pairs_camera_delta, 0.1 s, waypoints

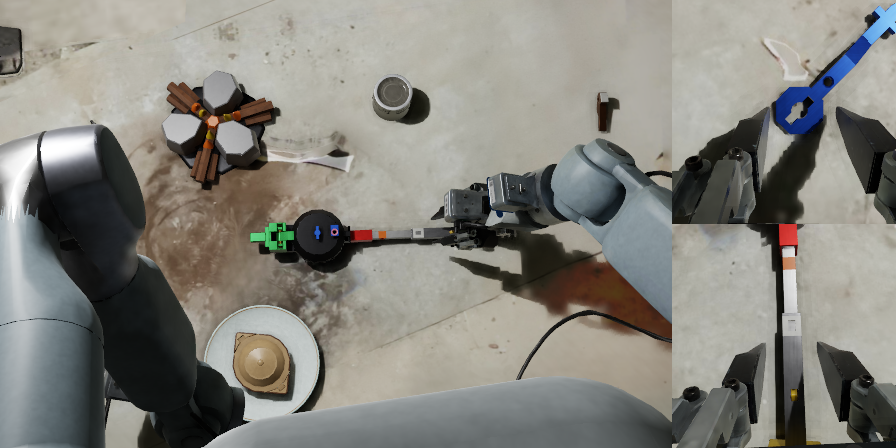R 154 8 1177, -53 19 83, -4 -98 21, 36. L -295 195 1172, -43 -6 90, 24 -97 6, 43. Camera 1204, 0 -20 -98

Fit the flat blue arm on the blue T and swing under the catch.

R: position x=+0 y=+0 z=+0 rotation rx=+0.0 ry=-0.1 rz=+0.1 grip=-2 | L: position x=-1 y=+2 z=+2 rotation rx=+0.0 ry=-0.2 rz=-0.7 grip=-43
